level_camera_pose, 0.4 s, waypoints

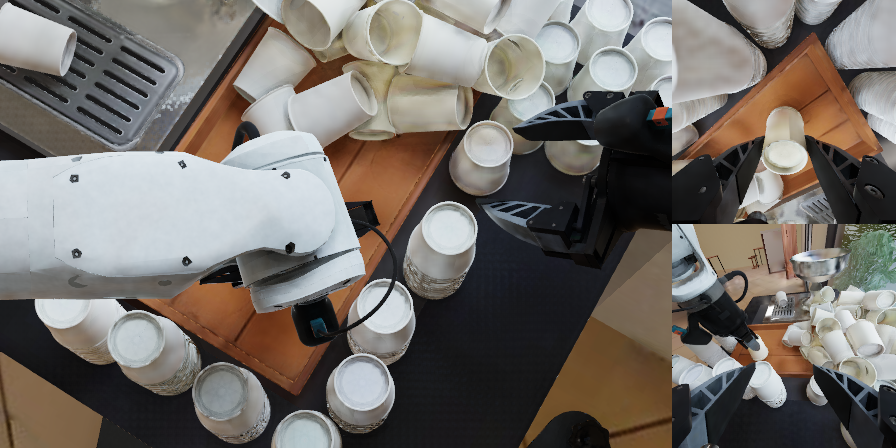R 141 772 263, -77 57 27, 42 15 89, 70. L -43 881 231, -6 98 17, -95 0 -33, 47. Camera 959, 0 96 28, 100 0 0
R535693316423557527542515589070 L489720308494598517405500467047

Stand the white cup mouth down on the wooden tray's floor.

R535693316422557527542515589071 L489721308494598518405500468043
